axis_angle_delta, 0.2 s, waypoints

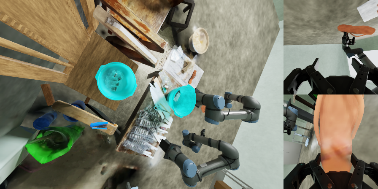R -547 -321 230, 51 71 -49, 7 -60 -79, 80. L -468 -24 417, -61 -73 -30, 73 -67 15, 88. Camera 928 -11 1202, -42 -7 -91, -80 -44 40

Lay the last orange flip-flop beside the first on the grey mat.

right position: 1.4 -5.5 -0.1; rotation: 0.05 0.92 -0.38 17.2; gripper: 4.0
left position: 0.0 0.0 0.0; rotation: 0.76 -0.62 0.20 0.1
